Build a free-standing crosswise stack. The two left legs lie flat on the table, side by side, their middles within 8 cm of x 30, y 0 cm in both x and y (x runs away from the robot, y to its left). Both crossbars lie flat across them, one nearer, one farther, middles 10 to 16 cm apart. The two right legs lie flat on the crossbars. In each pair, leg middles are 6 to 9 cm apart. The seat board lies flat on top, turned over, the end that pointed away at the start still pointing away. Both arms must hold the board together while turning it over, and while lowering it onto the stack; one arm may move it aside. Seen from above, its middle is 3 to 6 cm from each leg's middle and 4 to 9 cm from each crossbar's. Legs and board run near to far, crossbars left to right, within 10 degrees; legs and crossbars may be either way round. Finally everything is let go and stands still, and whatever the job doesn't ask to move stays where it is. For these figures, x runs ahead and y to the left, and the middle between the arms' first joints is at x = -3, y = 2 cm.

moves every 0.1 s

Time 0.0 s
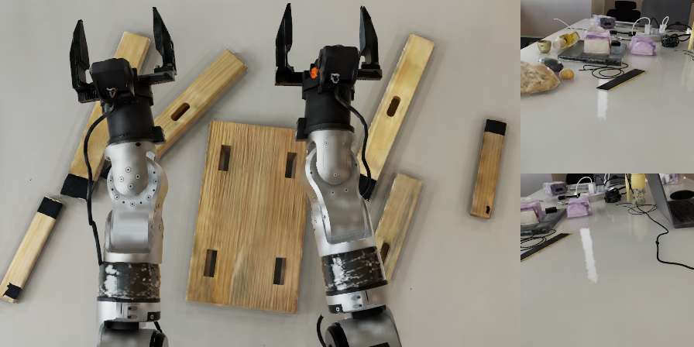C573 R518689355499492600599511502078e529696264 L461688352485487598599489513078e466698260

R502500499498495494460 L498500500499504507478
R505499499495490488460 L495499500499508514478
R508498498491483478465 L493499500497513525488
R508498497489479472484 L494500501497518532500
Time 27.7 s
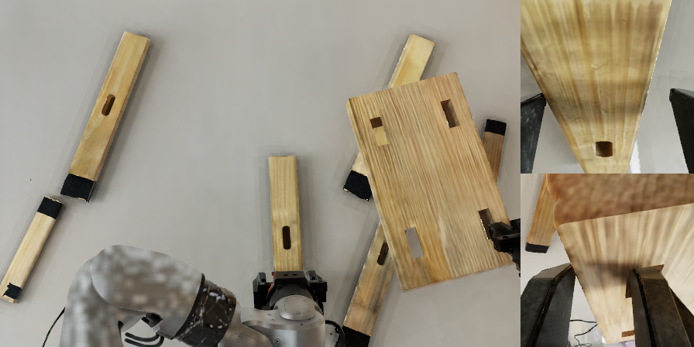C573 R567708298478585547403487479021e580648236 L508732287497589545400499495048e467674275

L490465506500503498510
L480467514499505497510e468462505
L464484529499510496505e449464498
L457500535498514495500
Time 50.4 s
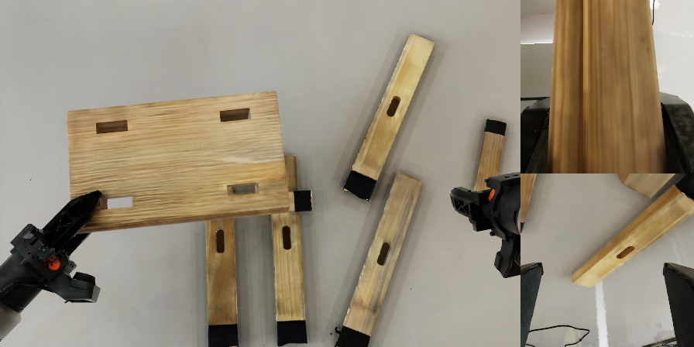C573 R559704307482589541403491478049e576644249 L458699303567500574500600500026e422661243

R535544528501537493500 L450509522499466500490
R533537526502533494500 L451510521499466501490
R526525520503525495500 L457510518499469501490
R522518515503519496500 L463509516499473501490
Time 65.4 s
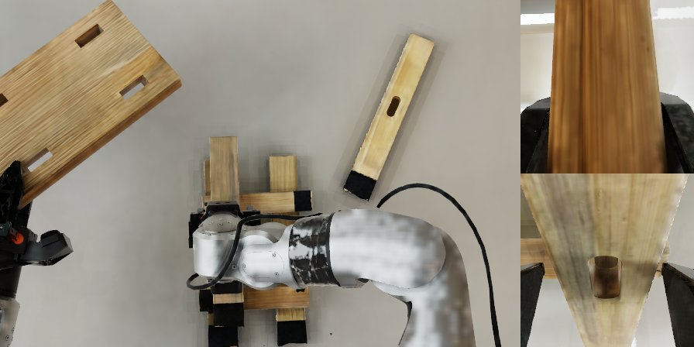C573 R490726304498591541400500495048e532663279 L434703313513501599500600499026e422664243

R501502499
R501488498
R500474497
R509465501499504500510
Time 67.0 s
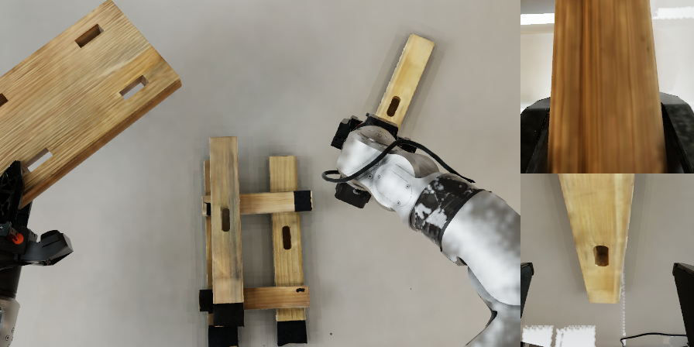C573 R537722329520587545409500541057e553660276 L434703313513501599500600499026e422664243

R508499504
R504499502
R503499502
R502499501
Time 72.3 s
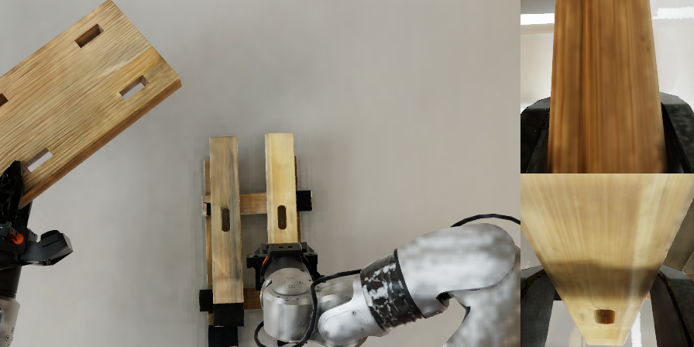C573 R507726295498587550400500496041e549666278 L434703313513501599500600499026e422664243

R501502501500500499513
hold
hold
hold
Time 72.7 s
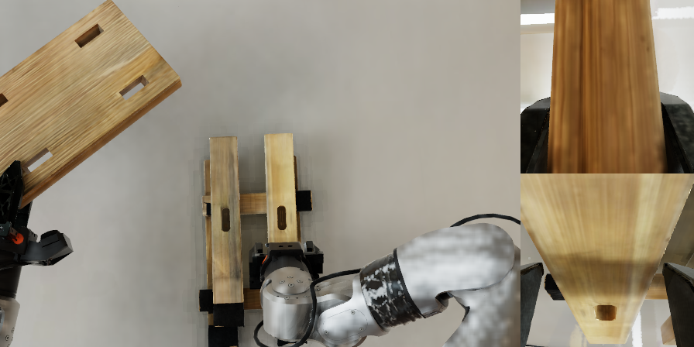C573 R507726295498587550400500496049e548666278 L434703313513501599500600499026e422664243

hold
R501487498
R500472497
R500463496495505505500
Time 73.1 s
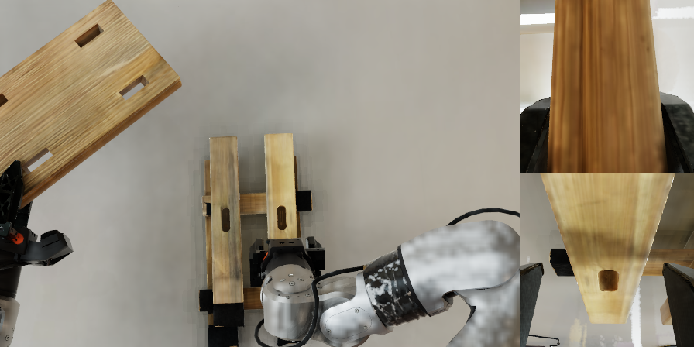C573 R507722296499586551400501496049e549663278 L434703313513501599500600499026e422664243

R499463497490511509500
R500476502482521517500e516482492 L511501501
R498488506476529524500e517494492 L522501503
R499495510473535528500 L536500506
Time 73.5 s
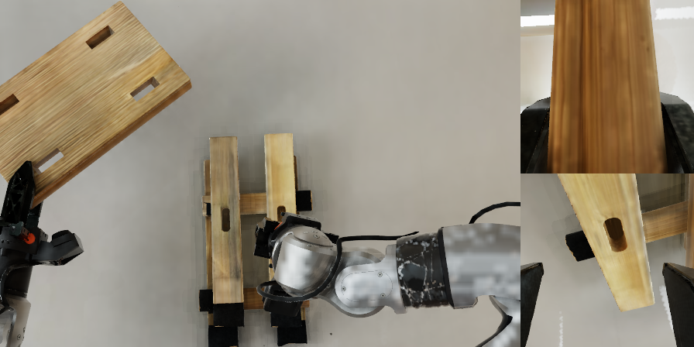C573 R508713297493594532404484525049e555658275 L438704314513501599499600499026e423665245

R497495511472537529500 L543498508
R496493513472537530500 L546497508
R496491514472538531500 L545498508
R495490515473538531500 L542497508
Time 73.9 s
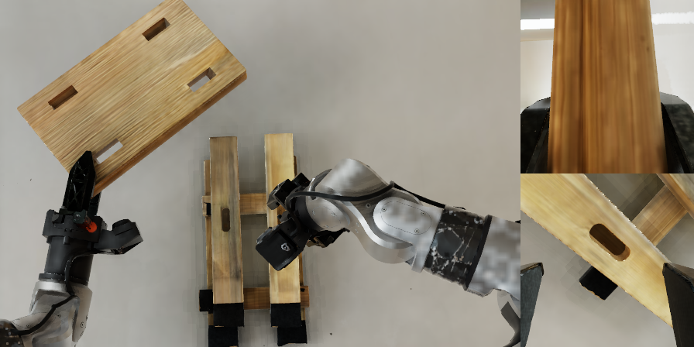C573 R508714300474596508429475566049e560662273 L453705317513502599500600498026e426669251

R494488517473538531500 L539495508
R492487520474538532506 L529493506
R490486521474537533506 L522493505
R483484523474536535500 L512493503
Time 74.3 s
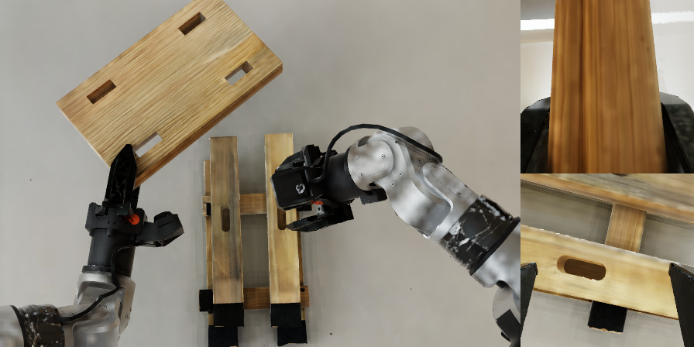C573 R506712305443582496475487596054e561668271 L464706319512503599499600497026e431674257

R479482525474535536500 L508493502
R480483524472534535500 L504492502
R485483522470533534500 L505493502
R490485518467531533500 L506493501
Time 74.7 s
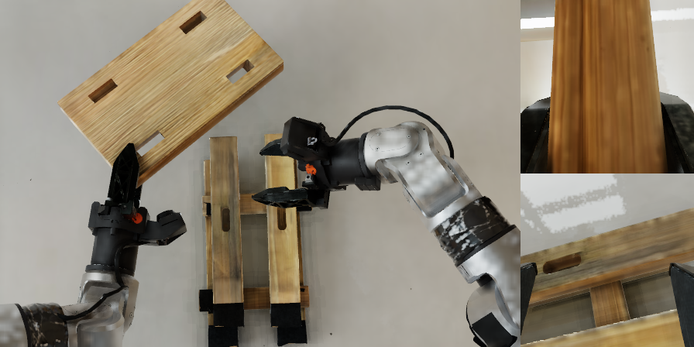C573 R499709313414551503519526595054e558677271 L464706319511503599499600497026e432675258

R492486516465529533500 L506493501
R494486514464528533500 L505494501
R496486513464528533500 L503496501
R497486512464527533500 L502497500
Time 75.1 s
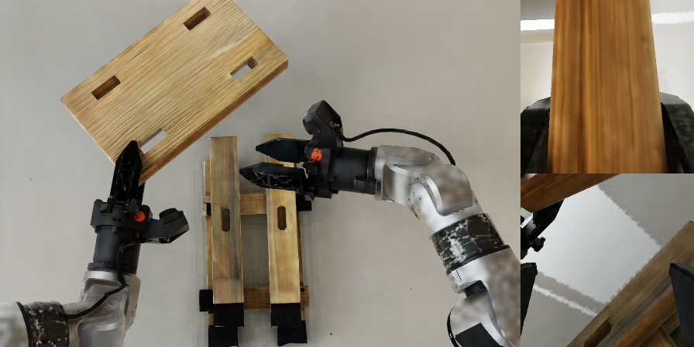C573 R496708317405524520531572562054e556685268 L465705320512502599499600498026e432675258

R497485511464525533500 L502498500
R498485511467523531500 L501498500
R498485510470521528500e486529481
R498485508476517524500e483527482
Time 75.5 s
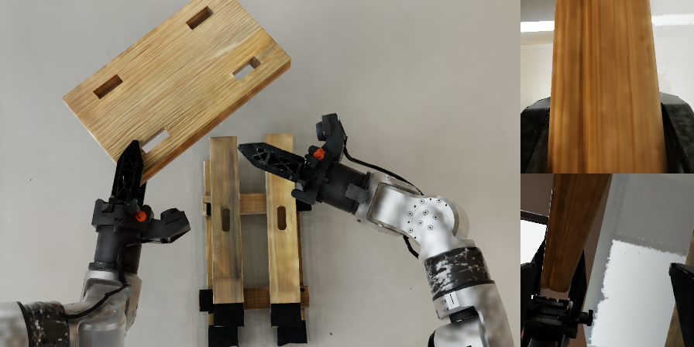C573 R495709320409510540520596521054e554693263 L466704320513501599500600499026e432675258

R499483508482514521500
R504486508488511514500
R501487505492508511500
R500489502497504507500
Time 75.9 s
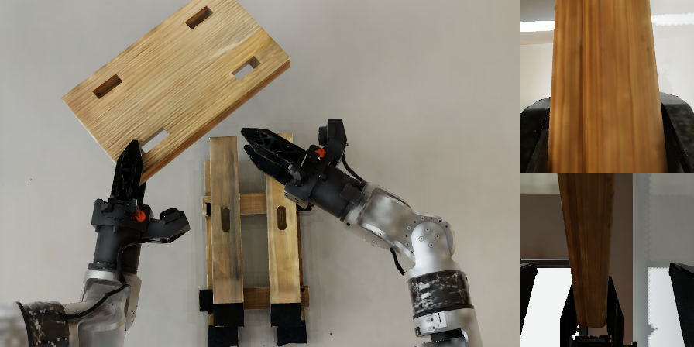C573 R495707322415504553504600498054e549700258 L466704320513501599500600499026e432674258

R499490500499501505500e492504497
R498492499e494503499
R498494498
R500497498
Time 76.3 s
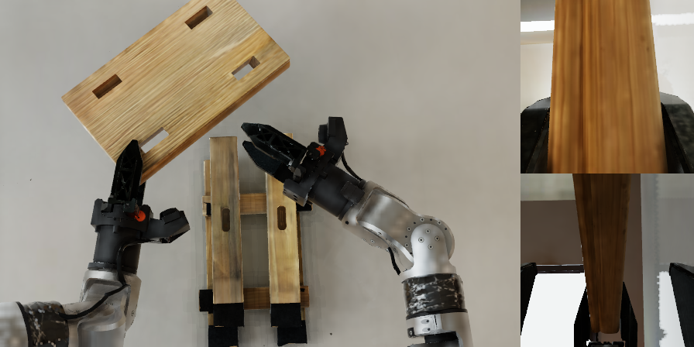C573 R495705323416502554500600497054e547701257 L466704320512501599499600499026e432674258

R499497498
R498496498
R498497498
R498497498
